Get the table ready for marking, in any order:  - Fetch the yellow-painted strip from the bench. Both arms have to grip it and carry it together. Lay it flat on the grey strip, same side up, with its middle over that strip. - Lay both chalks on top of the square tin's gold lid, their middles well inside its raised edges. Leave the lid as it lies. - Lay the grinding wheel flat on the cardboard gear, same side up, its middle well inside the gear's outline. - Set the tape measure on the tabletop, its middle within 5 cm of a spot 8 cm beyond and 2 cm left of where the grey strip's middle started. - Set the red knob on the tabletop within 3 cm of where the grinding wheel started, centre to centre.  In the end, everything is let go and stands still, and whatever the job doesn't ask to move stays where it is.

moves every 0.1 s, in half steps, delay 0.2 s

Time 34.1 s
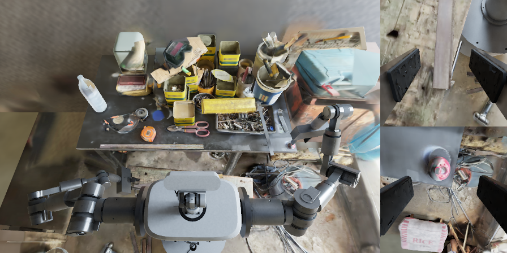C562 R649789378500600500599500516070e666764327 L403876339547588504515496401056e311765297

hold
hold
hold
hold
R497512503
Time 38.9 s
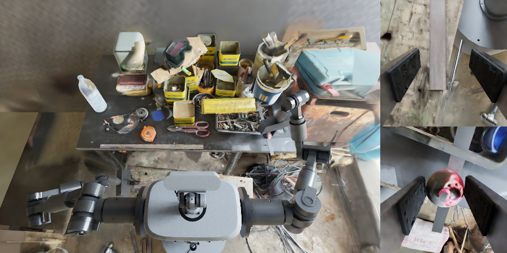C562 R595789390500600499591501541041e635764352 L403877337548588505511500401056e311764295

R372506484502466499490e410500525
R447502490500486500490e462500509
R490500497
hold
hold
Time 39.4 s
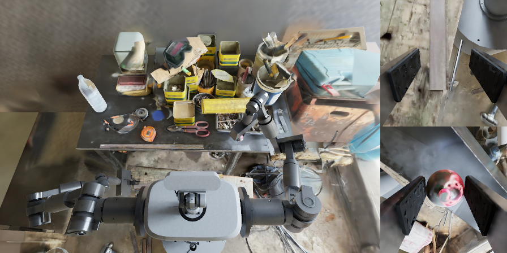C562 R566791387500600501577500564041e613765360 L403877337548588505511500401056e311764295

hold
R500512500
R500524500
R500518500
R500518500
R500524500
R500520500
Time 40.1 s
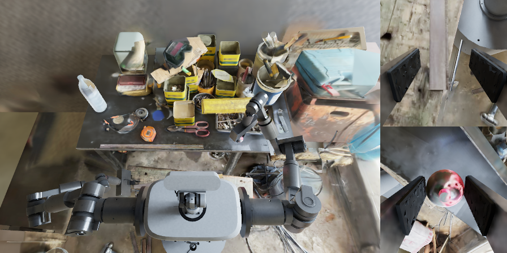C562 R566794387500600500577500564041e614767359 L403877337548588505511500401056e311764295

R500520500
R500524500
R502518501
R502520501e495520488
R500526500e494524484
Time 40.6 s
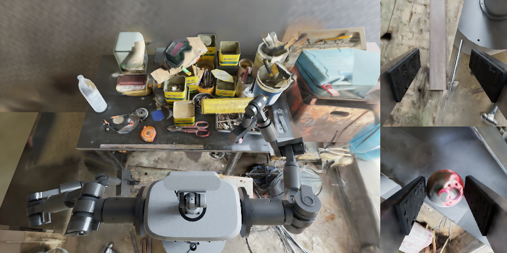C562 R566799387500600499577500564041e615769357 L403877337548588505511500401056e311764295

R499520498
R500514500
R500518500
R500512500500500500523
R500504500500500500523
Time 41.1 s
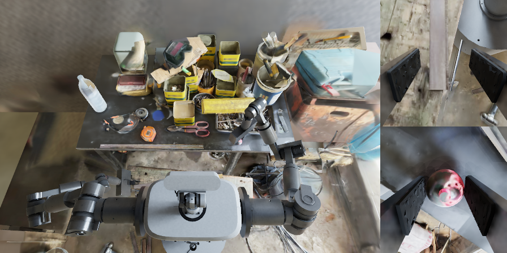C562 R566804387500600500577500564041e615773355 L403877337548588505511500401056e311764295

R500500500500500500517
hold
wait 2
R500484500
R500470500
R499454502503498503491
